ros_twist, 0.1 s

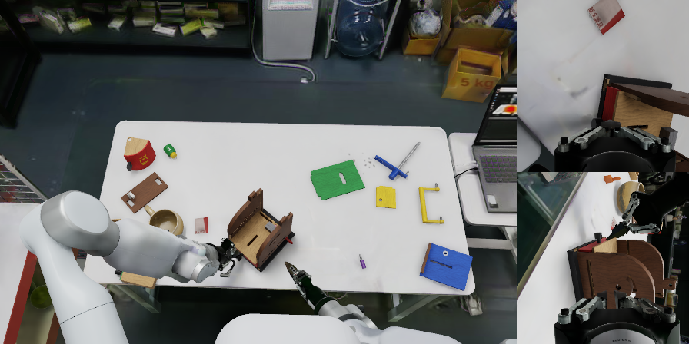R 381 -62 128, 72 51 -47, 37 30 88, 12. L 439 85 56, 35 -36 -87, 76 -42 49, 0. Camera 48 -13 1338, 46 3 -89, 3 -100 -2

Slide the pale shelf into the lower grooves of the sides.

right_twist: {linear: {x: 0.000, y: 0.000, z: 0.000}, angular: {x: 0.00, y: 0.00, z: 0.00}}
right_gripper: {position: 0.012}
left_twist: {linear: {x: 0.021, y: -0.016, z: 0.003}, angular: {x: 0.00, y: 0.00, z: 0.00}}
left_gripper: {position: 0.000}
